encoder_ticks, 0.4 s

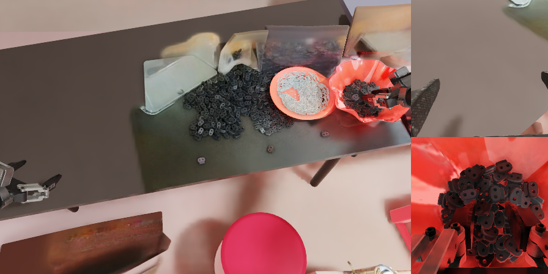R joints 8 39 -60 39 64 -17 -41, 704 -438 47, 55 32 -77, 50 -87 0, 35. L joints -44 17 102 -107 -66 12 16, 438 437 122, 72 -27 -64, -35 -94 0, 99. Camera 159 3 855, 45 4 -89, 2 -100 -4
2134,2497,1362,2493,2771,1860,1581,35,1548,2246,3208,828,1295,2179,2227,99

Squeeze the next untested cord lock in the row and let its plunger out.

2157,2474,1363,2535,2768,1831,1586,36,1548,2246,3208,828,1295,2179,2227,100
